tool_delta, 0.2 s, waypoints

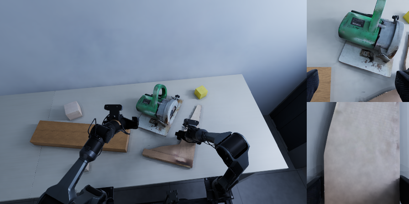R 197 1035 424, 10 96 28, 96 -2 -27, 90. L -136 775 415, 28 71 64, 96 -24 -15, 99. Camera 1053, -1 83 55, 100 2 0

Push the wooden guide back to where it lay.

R520523468502501497460 L500500500500500500501
